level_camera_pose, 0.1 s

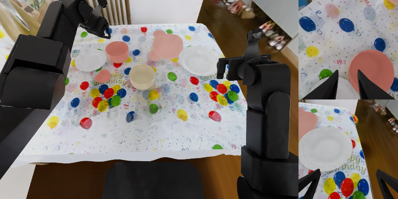R 300 344 347, 11 57 82, 99 -14 -3, 99. L -199 375 559, 27 88 39, 86 -3 -51, 33. Base. Camera 473, 0 86 50, 100 0 0
R575586337511557582599486497099 L450594390527588539586497449033 B500500500

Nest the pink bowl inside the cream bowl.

L450598389527588538586496449034
